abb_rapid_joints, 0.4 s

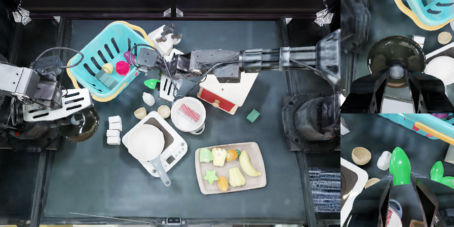R joints -10 16 6 -7 37 9, 105 49 113, 15 47 -87, 96 -26 3, 24. L joints -8 -29 35 0 83 -114, -34 263 198, 0 0 -100, 26 -97 0, 23. Camera -187 16 799, 27 -1 -96, 0 -100 1
T_ROB_R: MoveAbsJ [-10.4,16.4,5.7,-6.6,37.3,9.3], vmax, fine, tool0;
T_ROB_R: g_MoveTo 24.3;
T_ROB_L: MoveAbsJ [-7.9,-28.7,35.1,0.1,83.2,-113.7], vmax, fine, tool0;
T_ROB_L: g_MoveTo 23.2;

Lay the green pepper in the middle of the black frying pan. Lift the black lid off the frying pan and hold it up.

T_ROB_R: MoveAbsJ [-7.5,18.8,-1.0,1.6,45.8,-10.4], vmax, fine, tool0;
T_ROB_R: g_MoveTo 10.3;
T_ROB_L: g_MoveTo 9.3;
